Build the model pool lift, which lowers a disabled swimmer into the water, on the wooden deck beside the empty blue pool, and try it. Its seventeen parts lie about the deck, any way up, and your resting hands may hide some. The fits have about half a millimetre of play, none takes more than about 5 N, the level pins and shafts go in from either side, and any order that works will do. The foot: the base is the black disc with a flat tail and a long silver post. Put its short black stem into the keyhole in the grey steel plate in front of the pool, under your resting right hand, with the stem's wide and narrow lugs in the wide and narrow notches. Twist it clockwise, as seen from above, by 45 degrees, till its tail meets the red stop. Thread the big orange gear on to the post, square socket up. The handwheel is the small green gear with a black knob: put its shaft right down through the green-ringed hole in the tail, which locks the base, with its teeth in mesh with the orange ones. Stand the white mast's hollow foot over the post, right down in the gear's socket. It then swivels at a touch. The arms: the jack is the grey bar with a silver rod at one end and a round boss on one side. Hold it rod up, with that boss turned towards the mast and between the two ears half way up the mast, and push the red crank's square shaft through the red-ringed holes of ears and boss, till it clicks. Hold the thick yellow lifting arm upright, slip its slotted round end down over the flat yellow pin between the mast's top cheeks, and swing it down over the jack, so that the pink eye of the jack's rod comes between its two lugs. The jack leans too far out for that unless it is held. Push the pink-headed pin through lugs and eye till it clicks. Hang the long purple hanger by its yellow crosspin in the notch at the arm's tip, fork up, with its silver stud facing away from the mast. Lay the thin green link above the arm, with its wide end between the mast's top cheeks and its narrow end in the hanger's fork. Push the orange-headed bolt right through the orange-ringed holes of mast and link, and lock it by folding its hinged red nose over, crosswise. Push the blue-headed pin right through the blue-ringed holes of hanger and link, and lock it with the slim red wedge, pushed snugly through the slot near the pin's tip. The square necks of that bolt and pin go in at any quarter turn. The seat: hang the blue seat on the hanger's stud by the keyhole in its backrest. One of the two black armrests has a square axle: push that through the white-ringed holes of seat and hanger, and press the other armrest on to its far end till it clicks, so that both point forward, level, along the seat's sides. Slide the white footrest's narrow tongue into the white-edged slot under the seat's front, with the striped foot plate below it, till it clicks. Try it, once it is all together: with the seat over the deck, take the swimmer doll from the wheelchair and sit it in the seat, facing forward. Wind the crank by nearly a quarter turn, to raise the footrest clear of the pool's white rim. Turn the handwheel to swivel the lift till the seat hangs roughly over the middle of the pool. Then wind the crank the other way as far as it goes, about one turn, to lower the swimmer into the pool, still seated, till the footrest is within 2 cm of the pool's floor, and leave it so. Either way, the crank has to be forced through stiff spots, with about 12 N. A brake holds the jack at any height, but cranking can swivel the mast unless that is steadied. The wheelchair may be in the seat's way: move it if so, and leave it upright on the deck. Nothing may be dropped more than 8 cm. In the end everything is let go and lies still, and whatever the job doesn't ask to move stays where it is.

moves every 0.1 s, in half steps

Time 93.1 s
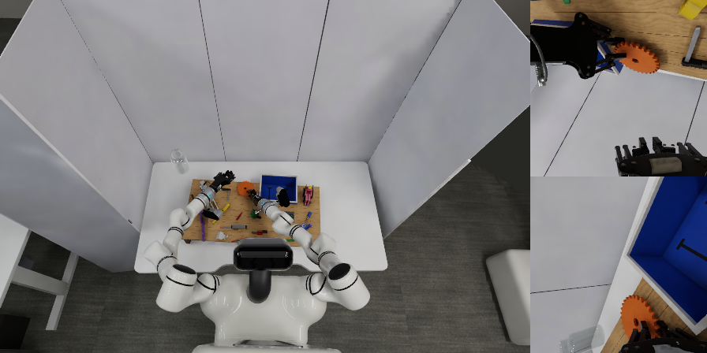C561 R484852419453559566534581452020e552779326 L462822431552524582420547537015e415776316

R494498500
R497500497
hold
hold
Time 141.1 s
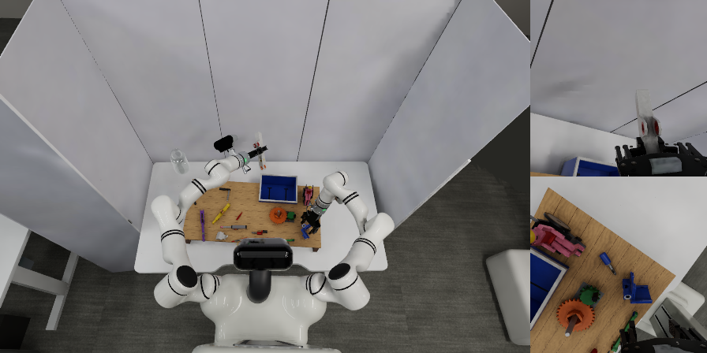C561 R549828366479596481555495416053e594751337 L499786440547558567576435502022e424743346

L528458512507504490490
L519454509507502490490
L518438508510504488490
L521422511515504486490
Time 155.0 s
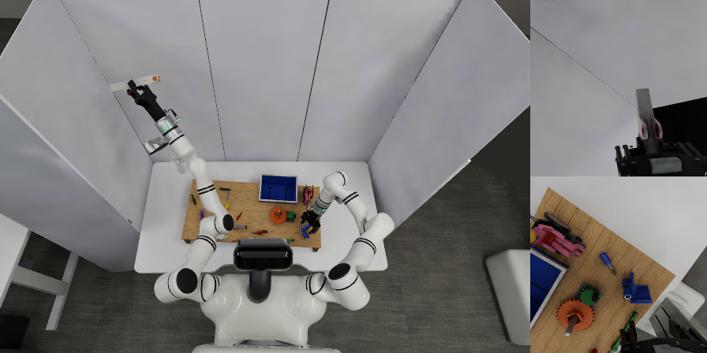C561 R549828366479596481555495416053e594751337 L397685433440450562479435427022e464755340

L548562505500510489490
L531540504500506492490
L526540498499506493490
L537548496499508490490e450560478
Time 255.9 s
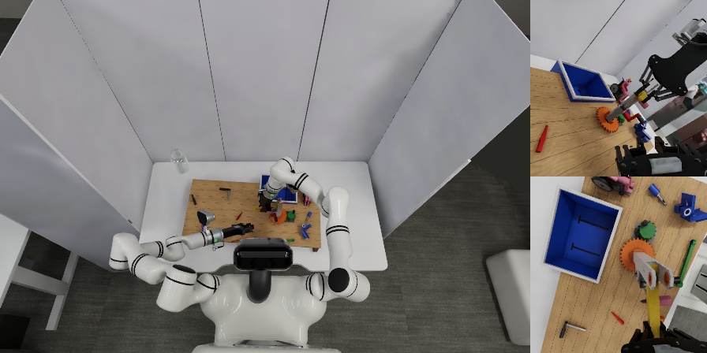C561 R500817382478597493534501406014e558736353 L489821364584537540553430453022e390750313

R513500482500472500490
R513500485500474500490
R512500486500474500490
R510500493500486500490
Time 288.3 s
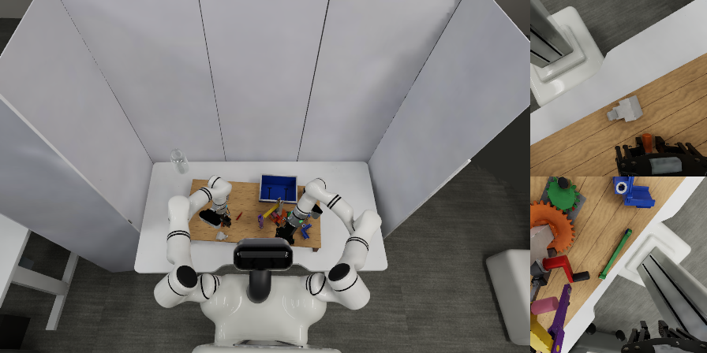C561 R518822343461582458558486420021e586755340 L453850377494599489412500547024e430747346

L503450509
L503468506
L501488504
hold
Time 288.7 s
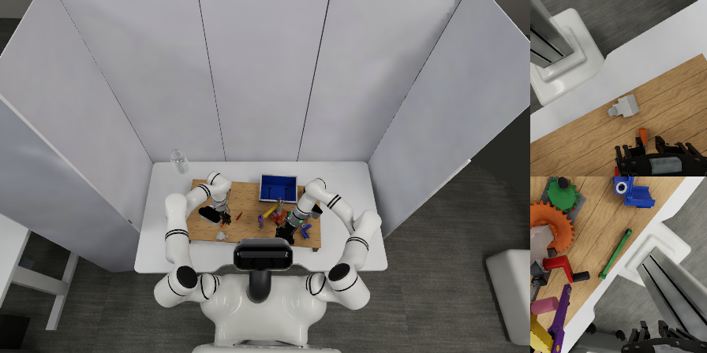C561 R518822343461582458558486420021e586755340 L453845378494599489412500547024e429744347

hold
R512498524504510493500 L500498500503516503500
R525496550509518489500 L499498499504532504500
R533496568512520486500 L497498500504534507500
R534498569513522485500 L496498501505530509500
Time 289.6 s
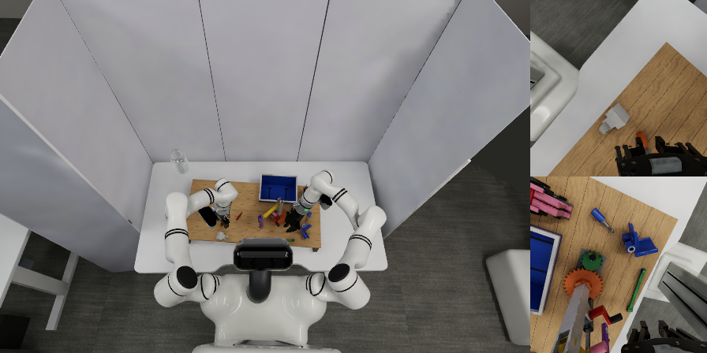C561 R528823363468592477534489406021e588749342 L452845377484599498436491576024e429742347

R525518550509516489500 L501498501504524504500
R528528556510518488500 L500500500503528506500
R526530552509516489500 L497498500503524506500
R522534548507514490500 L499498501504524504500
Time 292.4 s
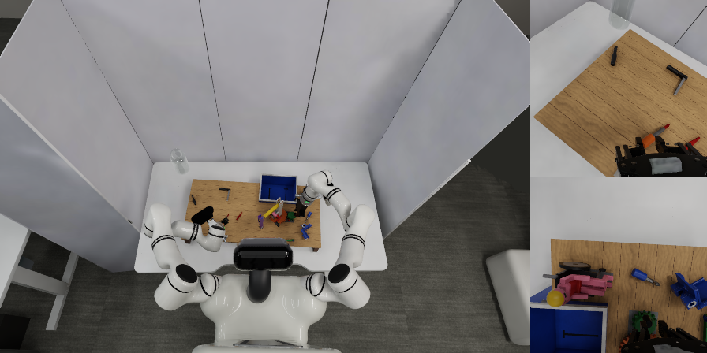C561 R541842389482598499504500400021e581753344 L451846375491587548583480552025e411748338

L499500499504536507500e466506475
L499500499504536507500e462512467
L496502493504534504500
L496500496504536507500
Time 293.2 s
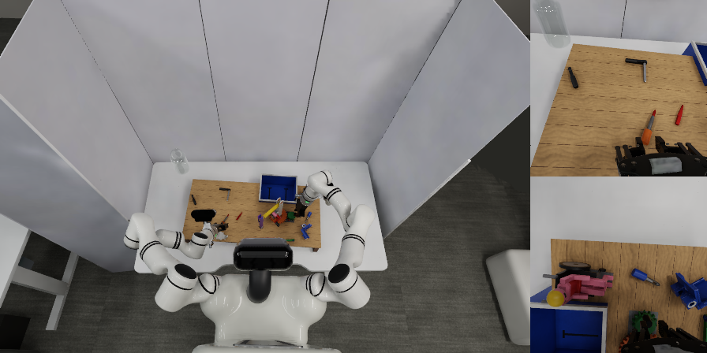C561 R541842389482598499504500400021e581753344 L451846374510584553599489499025e399746328

L497502494504536507500
L497500497504538507500e473486474
L496500498504538507500e471488469
L493502496504534507500
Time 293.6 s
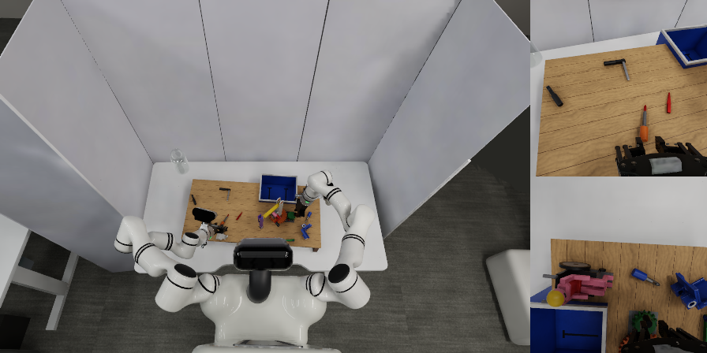C561 R541842389482598499504500400021e581753344 L451846373520583552596495471025e394743324

L496500496504536507500
L497500494504536507500
L494500497501518504500
hold
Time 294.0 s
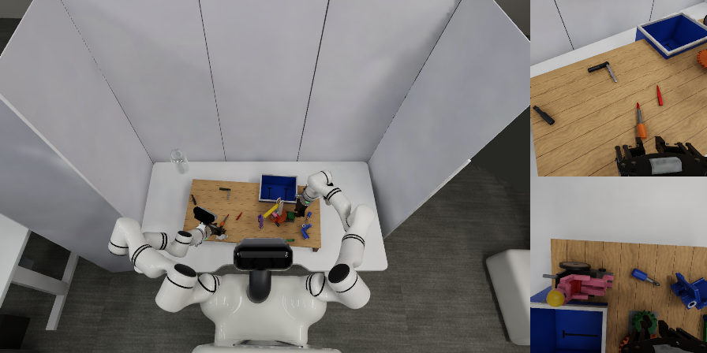C561 R541842389482598499504500400021e581753344 L450846372526583549588500453025e391740322

hold
hold
hold
L501500501500502500500
hold
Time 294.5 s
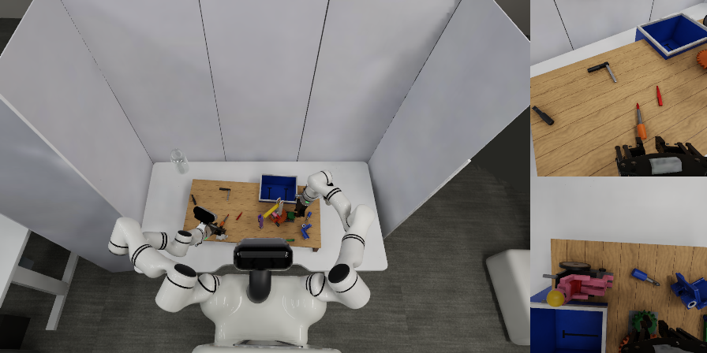C561 R541842389482598499504500400021e581753344 L450846372526583549588500453025e391740322

Le495508488
Le495508488
L499502496
hold
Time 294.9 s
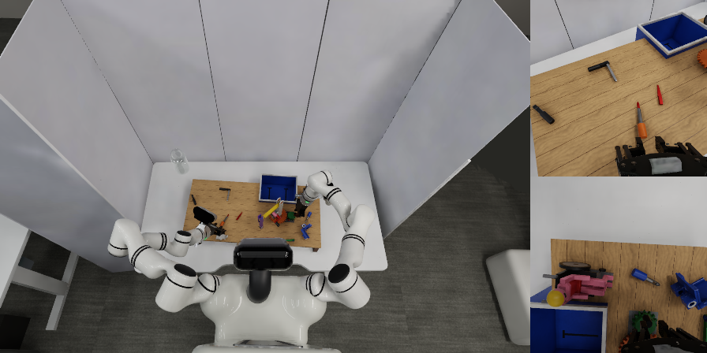C561 R541842389482598499504500400021e581753344 L450846372526584548588500453025e391741321

hold
hold
hold
hold
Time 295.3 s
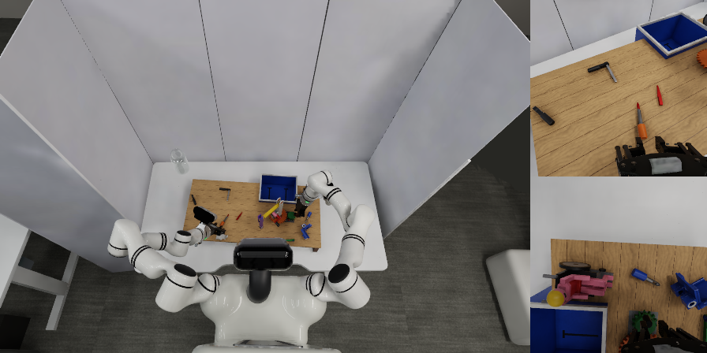C561 R541842389482598499504500400021e581753344 L450846372526583549588500453025e391741321

hold
hold
R496510501 L504514507
R494520503501502499500 L507524513
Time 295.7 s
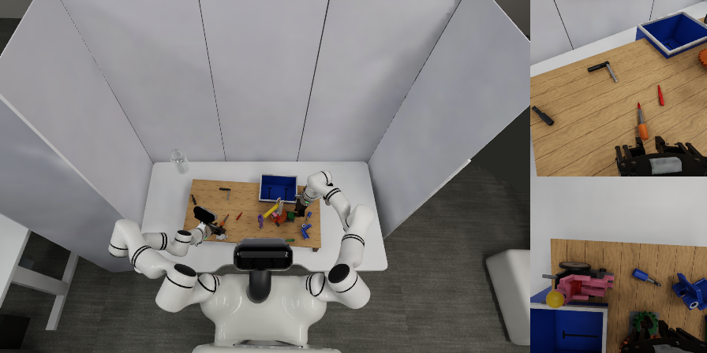C561 R540843389482598500503500400021e580753344 L450847373526583549588500453025e391743321

R493520501 L508524512
R496516498 L510520510e503532489
R499514499 L507516510e501534483
R499514499 L506516503
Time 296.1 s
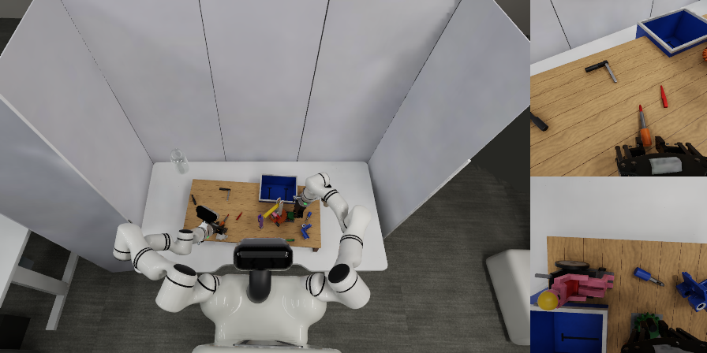C561 R539846389483599500503501400021e579755344 L452851375526583549588500452025e392748320

R499510499 L504512504
R499510499 L504510507
R500510500 L504510507e502524485
R499510499 L505512506e501528480
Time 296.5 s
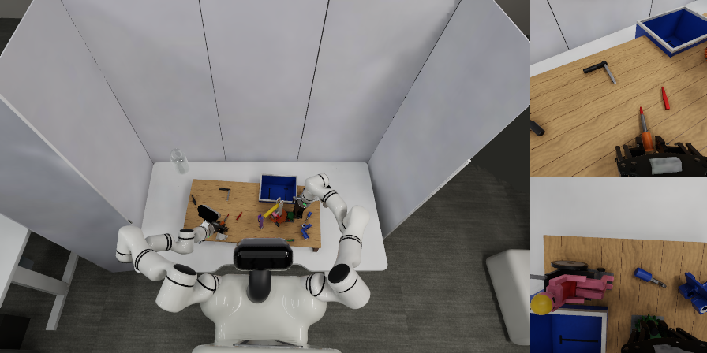C561 R539848389483599500503500400021e578755344 L453853377527583549588500452025e393751319

R499506499 L500512497
R499504499499500499491 L500506500500500500490
R500504500499500499491 L500504503501500501490
R499502501500500500482 L500502503500500500478e499514487
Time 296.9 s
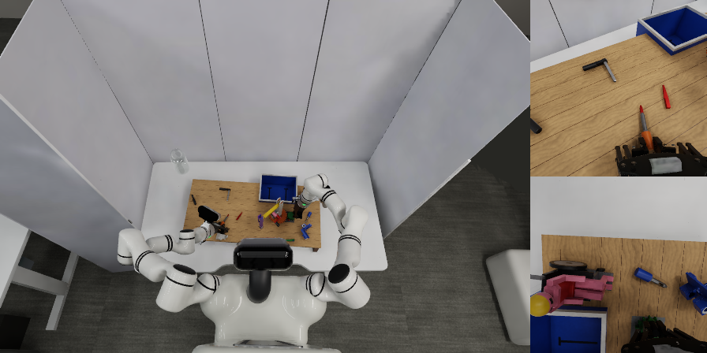C561 R539849389483599500503500400013e577756344 L453854377527583549588500452015e393753317

R500502500500500500486 L499502501500500500484e499512487
R500500500500500500489 L497504497499498499487
R500500500500500500489 L499502499500500500487
R500500500500500500489 L499502501500500500487
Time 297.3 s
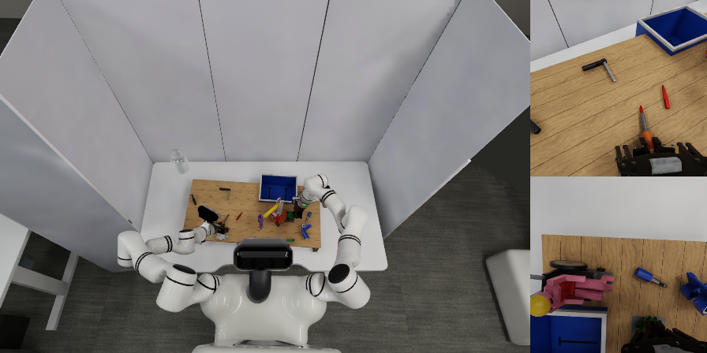C561 R539849389483599500503500400011e577756344 L453854377527583549588500452013e393754316

hold
hold
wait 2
R500500494
R500500492
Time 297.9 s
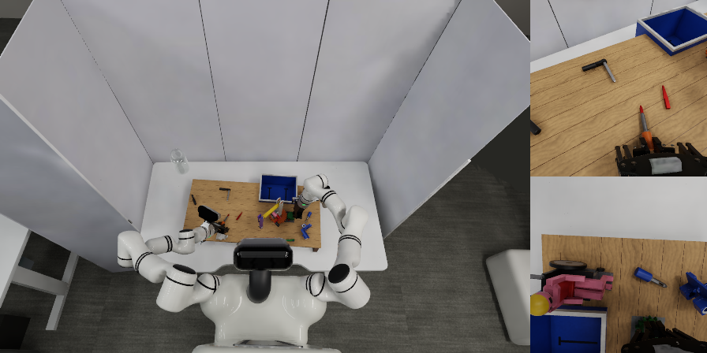C561 R539849389484599500503500400011e577756344 L453854377527583549588500452013e393754316

R498500489
R496500487
R496500490
R495500491
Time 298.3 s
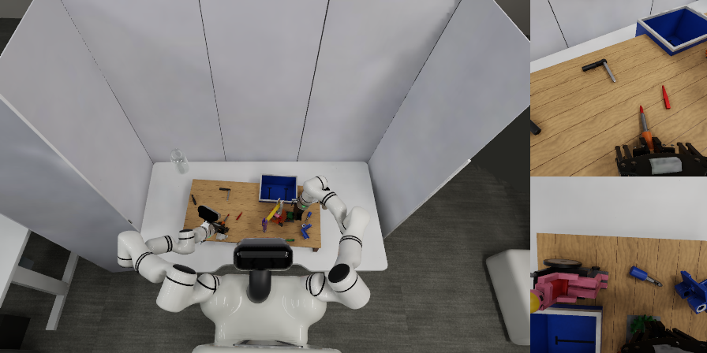C561 R538849387484599500503500400011e579756343 L453854377527583549588500452013e393754316

R493500490
R493500490
R493500493
R493500496
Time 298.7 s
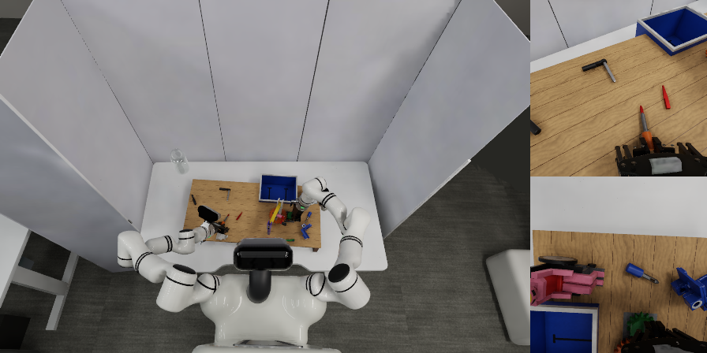C561 R537849386484599500503500400011e579757342 L453854377527583549588500452013e393754316

R494500497
R496500496
R497500497
hold
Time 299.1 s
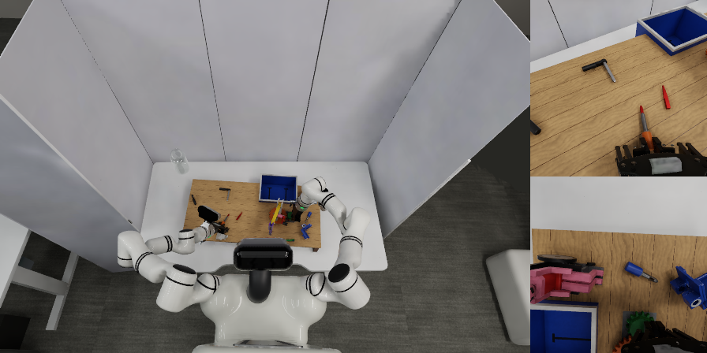C561 R537849385484599500503500400011e579757342 L453854377527583549588500452013e393754316

hold
hold
hold
R499500499499500501514
R499500499499500501508
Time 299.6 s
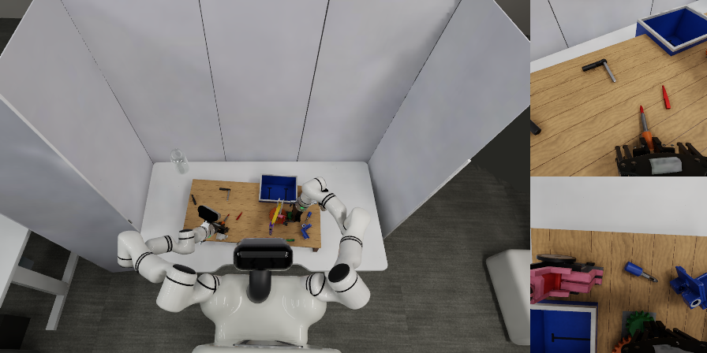C561 R537849385483599499503500400016e579757342 L453854377527583549588500452013e393754316

R499498499500502500506
R500496500
R504498502 Le499512487
R506500500 Le499512487
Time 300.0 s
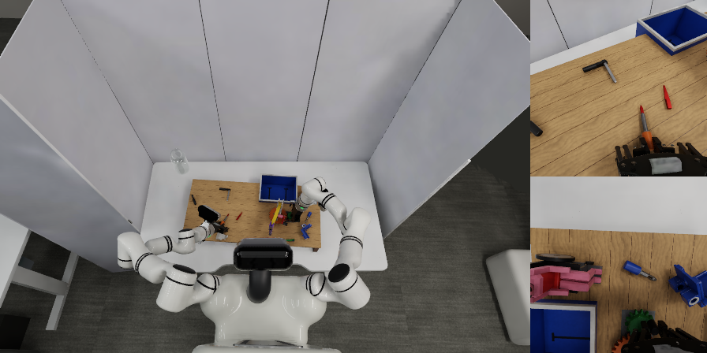C561 R536849385483599500503500400019e579757342 L452854378527583549588500452013e393755315

L502502496
L502500496
hold
R506476497 L504472499501502501490
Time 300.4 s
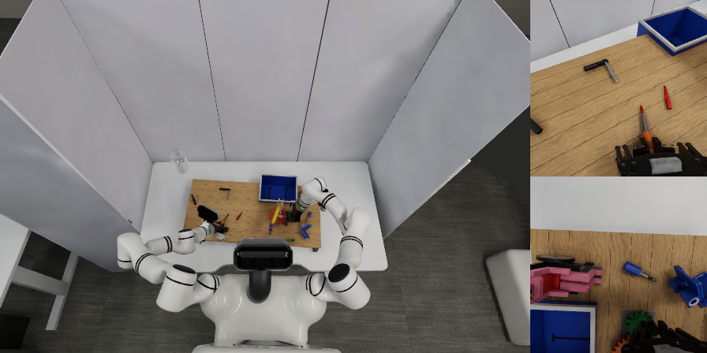C561 R537848385483599499502500400019e581757342 L453853377527583549588500452013e393755315

R509454495499502501500 L507444499503506503490
R514454474498514504500 L518438516511516503490
R517466448496524507500 L526450522518526505490
R519484455497516506500 L522470515514520503490
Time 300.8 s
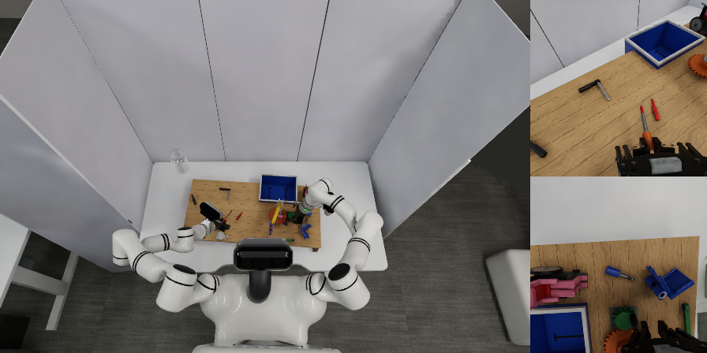C561 R539840378480598500492498400019e589756338 L456844378530580551582505443013e391750316

R507494455498508507500 L521478511510516502490
R492498439500506508500 L524478514513520502490
R490500430498506510500 L529474517515522502490e498510489
R483506434501494510500e524534453 L526476514514522503490e499512487
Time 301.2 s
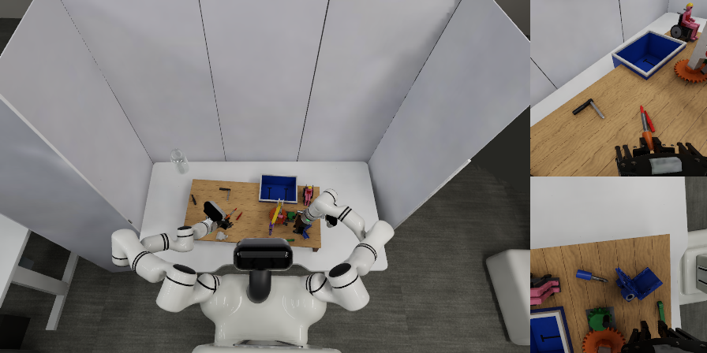C561 R537840366474597500489497401019e597759331 L461840381536577553573513433013e391749315

R474512437503486509500e513538455 L526478511513520502490
R464516435503482509500 L528476512513520502490
R464522452504478510500 L530472518517526503490
R463526469505476512500 L535468522521530505490e501500504
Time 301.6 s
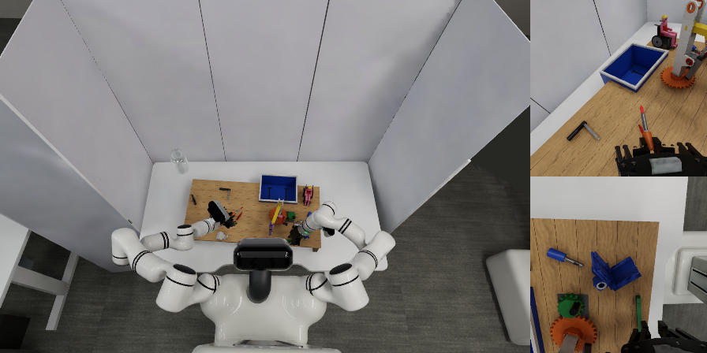C561 R531843356468595498504500400019e598765324 L467836383543572554560522423013e391749316

R481520504503488509500 L537466523522532506490e503500503
R502514531 L540466520520530504490
R505506528 L539466521521530502490
R497500508 L537464523523530504490
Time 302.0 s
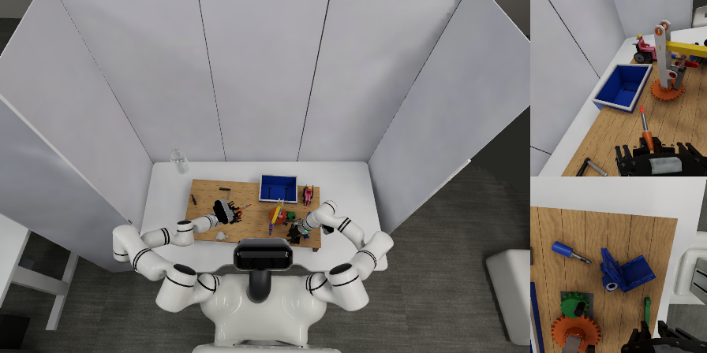C561 R531846359466594498506500400019e597765324 L474830386553566553541534416013e392747319

R493498498 L538466520521532505490
R494498500 L539464521521532505490
R496498501 L537462523521532505490
R496498501 L539462521523532504490
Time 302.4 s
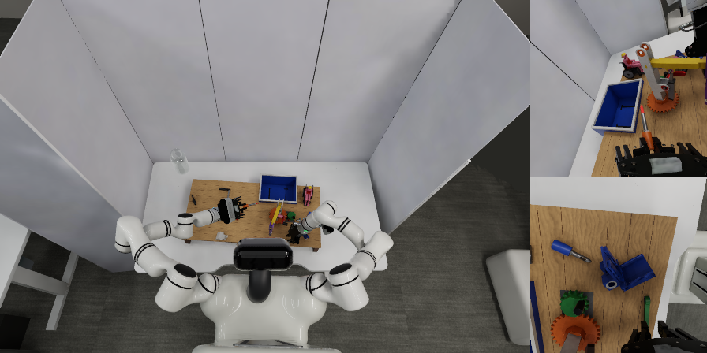C561 R531846359466594498506500400019e597765324 L482824389562562549521547414013e394742325

L540462523524532505490e517480528
L542464518523532504490
L542462518523534504490
L539466518521532505490
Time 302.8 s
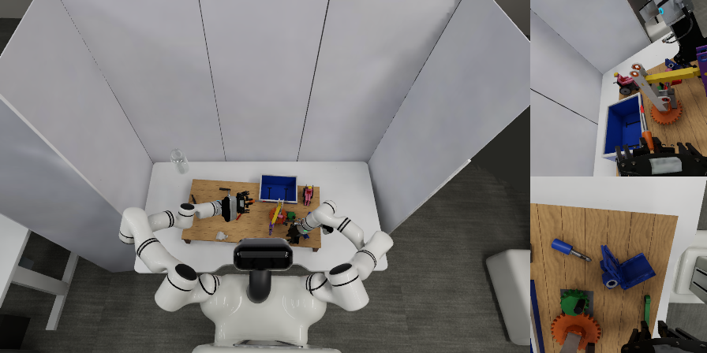C561 R530846359466594498506500400019e597765324 L489818393570558542500559419013e398738331

L528474512514520503490
L525476509513516502490e520480522
L525478509514518501490e522478523
L526472517511514498490
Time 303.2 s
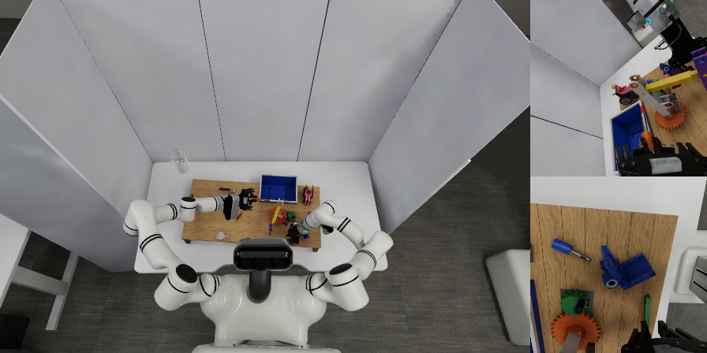C561 R530846359466594498506500400019e597765324 L493815395574556538489566425013e402734336

L521480511508512500490
L520484506508512500490
L517484506508510500490
L515486505508510500490
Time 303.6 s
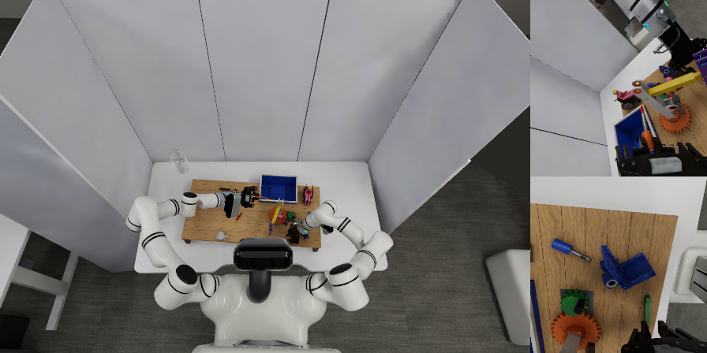C561 R530846359466594498506500400019e597765324 L496813396576555535483568429013e405732338

L515486505508510500490
L514486506507510499490
L515486505507510499490
L513488505506506500490
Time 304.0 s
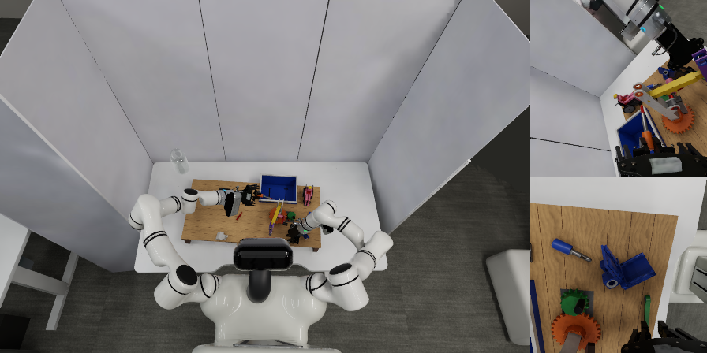C561 R530846359466594498506500400019e597765324 L497811397577555532479570432013e407731339

L511492500
L507494502
L507494502
L507494502
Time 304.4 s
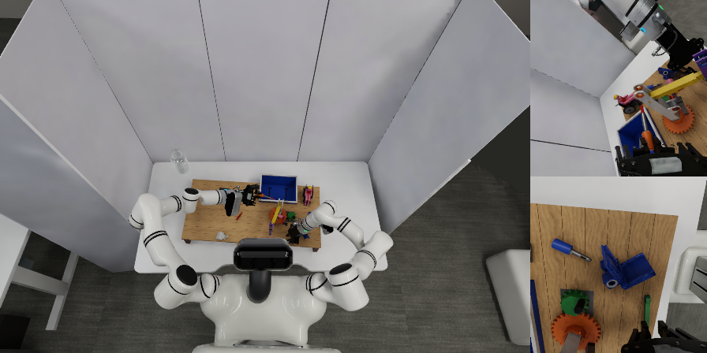C561 R530846359466594498506500400019e597765324 L498811397577555532478571433013e407731340

L506494500
L504494502
hold
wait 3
R494514500
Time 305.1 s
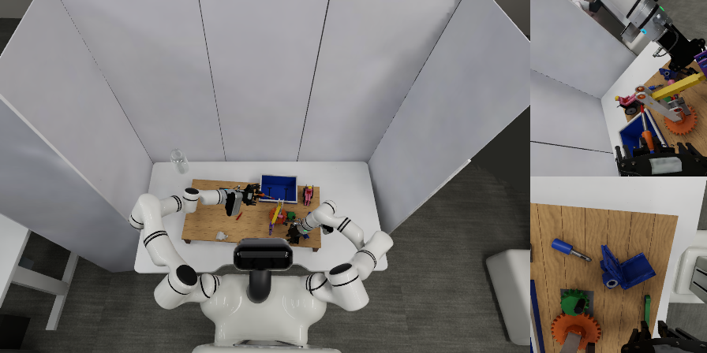C561 R530846359466594498506500400019e597766324 L498810397578554532478571434013e407731340

R489526500
R487526498
R490522498
R493520498
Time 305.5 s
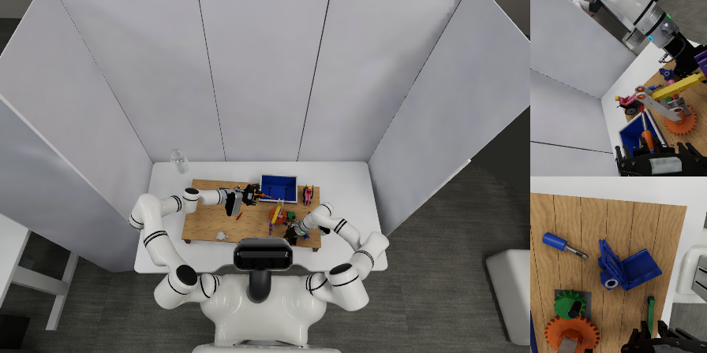C561 R528851359465594498506500400019e594768324 L498810397578554532478571434013e407731340

R496516498
R499512499
R499512499
R499512499
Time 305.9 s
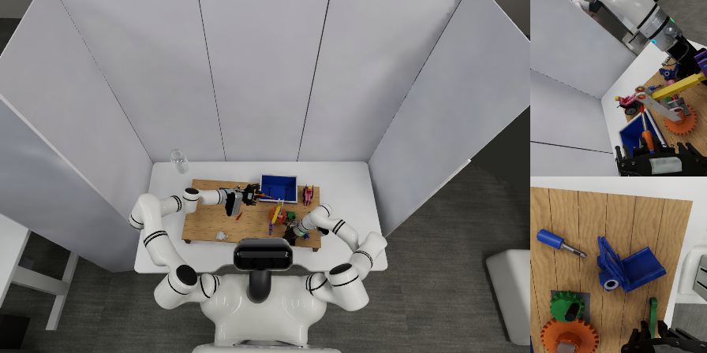C561 R527853359465594498506500400019e593769324 L498810397578554532478571434014e407731340

R497514497
R499510499
R500506497500500500490
R501506499500500500490
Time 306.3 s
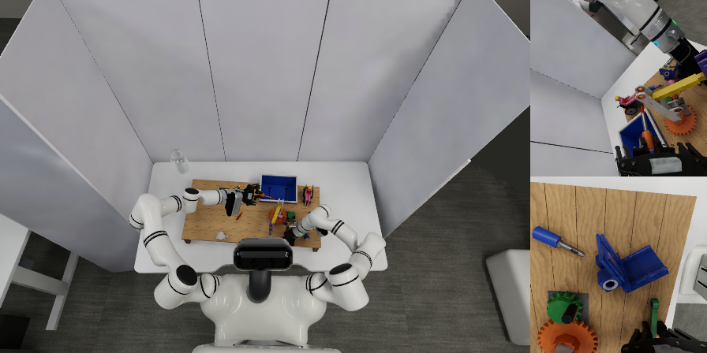C561 R526854359465594498506500400013e592770324 L498810397578554532478571434014e407731340

R501506499500500500484
R501504499500500497490
R503502497500500497493
R503502497500498500493
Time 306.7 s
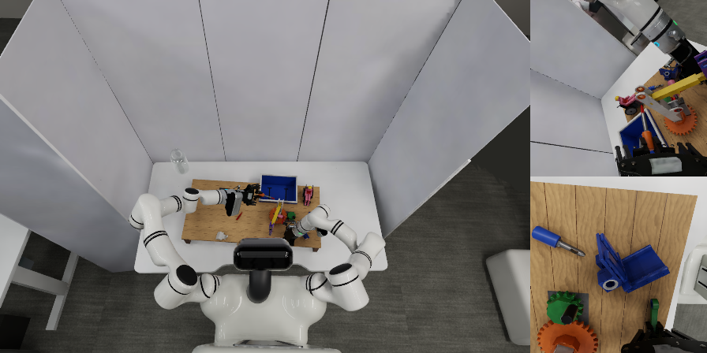C561 R526855359465594498507501400007e592770324 L498810397578554532478571434014e407731340

R503502497500500500493
R504502499
R504502499
R503502497
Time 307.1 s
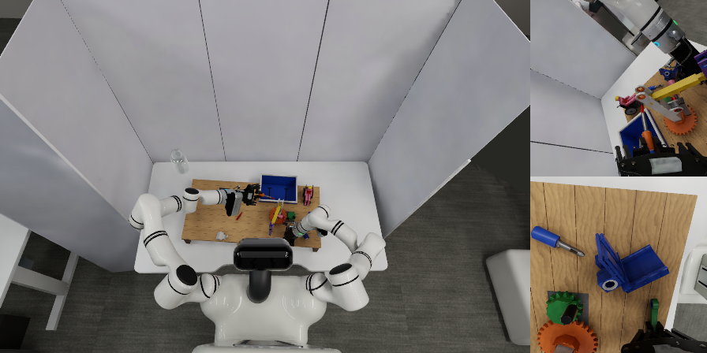C561 R526855359465594499506501400007e593769324 L498810397578554532478571434014e407731340

R503502497
R503502497
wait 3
R503476497 L511500498501506501490
R503450497500498500493 L524498494504512504490
R502448487507484499493 L520496495504508504490
R505462470511472498493 L507498499
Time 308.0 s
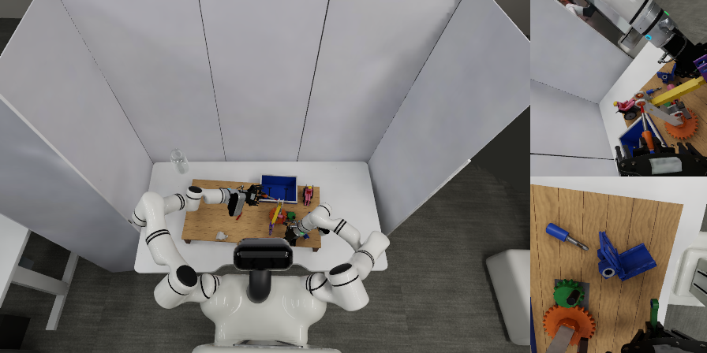C561 R527847356467594498514503401007e596767324 L502810396578555530474572436014e410730341

R509474459514466498493
R511480457516466496493
R511484457516466496493e521500475
R509482459517464498493e518500475
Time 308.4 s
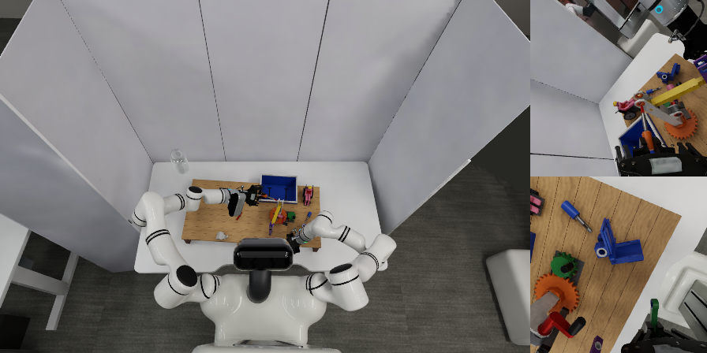C561 R529843347469595500539513409007e600765321 L502810396578555530474572436014e410730341

R507482463514466498493
R505482468513464496493
R505480476513464496494
R502478482514464498493
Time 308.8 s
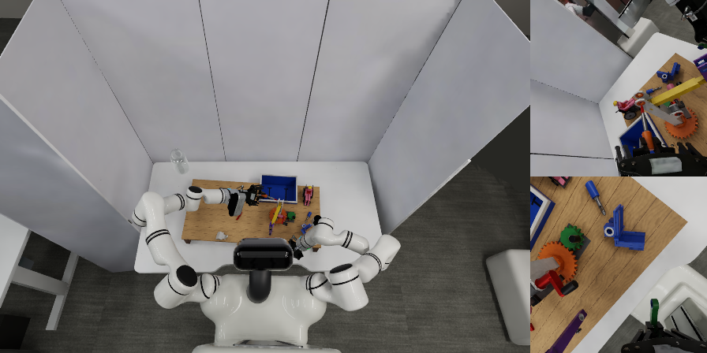C561 R530840340471596501562519424007e603763320 L502810396578555530473572436014e410730341

R502476487514464495493
R502476490514464495493
R497474497513462496493e495492515
R499476499512464495493e492492518
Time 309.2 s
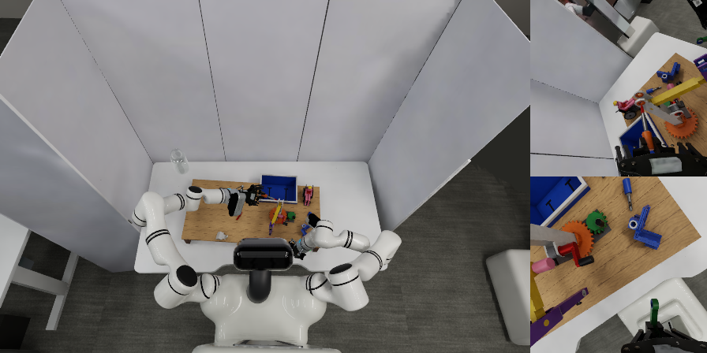C561 R531835338475597503580522445007e603760323 L501810396578555530473572436014e410730341

R493476498510464496494
R493474501510462496494
R494474505512462495494
R494474505512462495494
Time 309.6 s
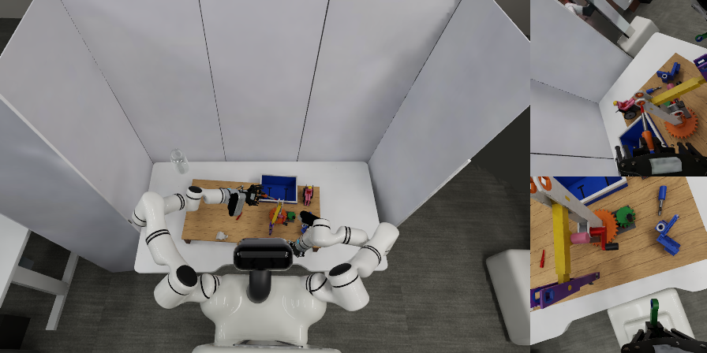C561 R530831338478597504593522471007e601756329 L501810396578555530473572436014e410730341

R494474505510462496494
R496474507509462495494
R493474510509464495494e481486526
R492474512510464496494e479488525
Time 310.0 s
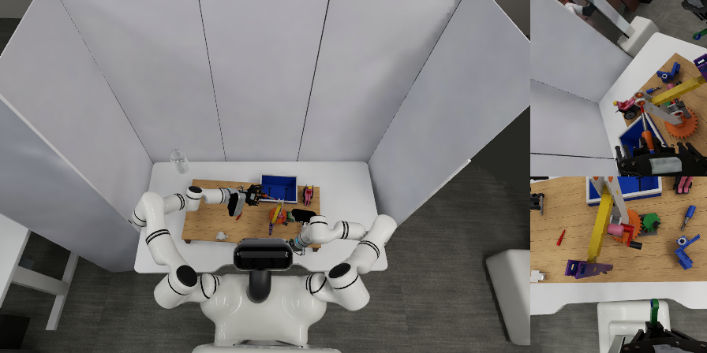C561 R530826340481598504598519499007e598751334 L501810396578555530473572436014e410730341

R490474510509464495494
R491474511509462495494
R490474515509462495494
R494474517507464493494
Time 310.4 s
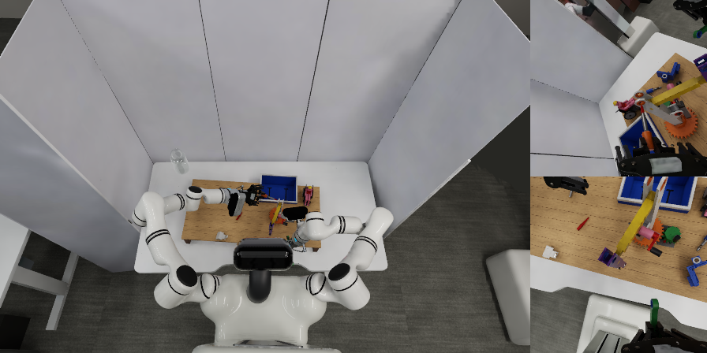C561 R529821342484599505595514527007e594747339 L501810396578555530473572436014e410730341

R491474517507464493494
R491474517509464495494
R489474518507462496494e480484516
R492474518506462495494e480486516
